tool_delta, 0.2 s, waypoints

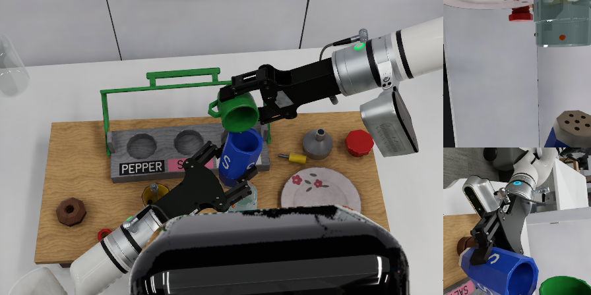R 25 607 414, -87 50 2, -49 -87 6, 50. L 21 692 372, 79 -19 58, -59 1 80, 48. Camera 971, 0 87 50, 100 0 0

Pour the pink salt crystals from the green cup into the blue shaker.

R504496497495490484459 L501499500500500500456
